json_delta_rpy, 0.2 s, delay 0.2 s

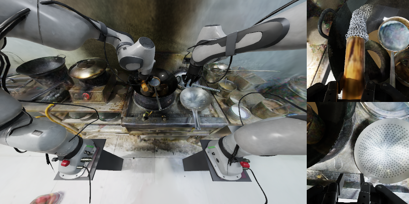R 409 -283 213, 1 0 -100, 8 -100 0, 34. L 440 69 200, 36 15 -92, 29 -96 -4, 42. Camera -120 -16 645, 63 0 -77, 1 -100 0

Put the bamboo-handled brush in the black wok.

{"right": {"position": {"x": 0.3, "y": 0.1, "z": 0.0}, "grip": 0.38}, "left": {"position": {"x": 6.4, "y": -3.0, "z": -25.5}, "rotation": {"roll": 0.2, "pitch": -0.3, "yaw": -0.1}, "grip": 0.02}}
